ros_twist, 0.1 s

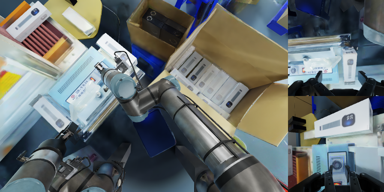R 541 301 124, 38 50 -78, -51 -59 -62, 34. L 258 393 250, 30 32 -90, -73 68 0, 88. Camera 343 73 780, 14 3 -99, 5 -100 -2

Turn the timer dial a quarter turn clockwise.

right_twist: {linear: {x: 0.016, y: 0.022, z: -0.039}, angular: {x: 0.01, y: 0.02, z: -0.02}}
right_gripper: {position: 0.034}
left_twist: {linear: {x: 0.000, y: 0.000, z: 0.000}, angular: {x: 0.00, y: 0.00, z: 0.00}}
left_gripper: {position: 0.088}
